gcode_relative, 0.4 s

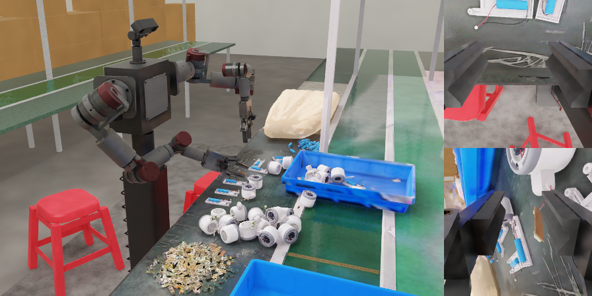R 388 124 64, 72 54 -44, -34 -27 -90, 31. L 335 355 139, 7 1 -100, 1 -100 -1, 51. Camera 932 -1681 863, -32 88 -34, 94 34 0

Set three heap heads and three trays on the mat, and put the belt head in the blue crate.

T1 G91 G1 X4.1 Y-40.8 Z23.9 A-10.5 B2.3 C9.2 S70.8
T2 G91 G1 X0.0 Y0.0 Z0.0 A0.0 B0.0 C0.0 S52.8
